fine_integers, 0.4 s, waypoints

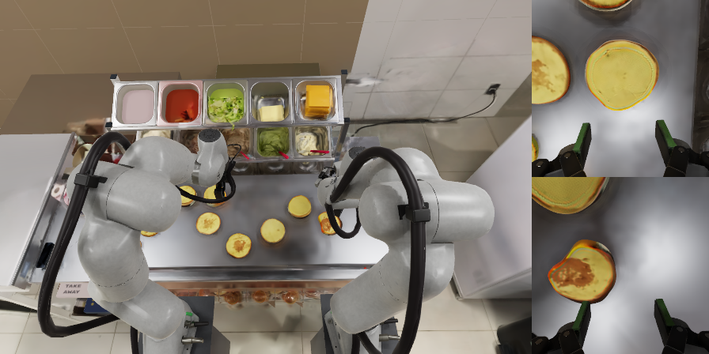R 385 -311 70, -1 -1 -100, 85 -52 0, 69. L 469 144 76, 0 0 -100, 99 -11 0, 70. Camera -184 -38 1189, 54 1 -84, -1 -100 -2
38454,-31105,7034,27393,15294,-178,6914,46858,14381,7563,23419,20916,19,6962

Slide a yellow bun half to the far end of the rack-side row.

38512,-28273,6388,27405,15277,-151,6971,43933,17219,6186,27948,14003,-446,6971
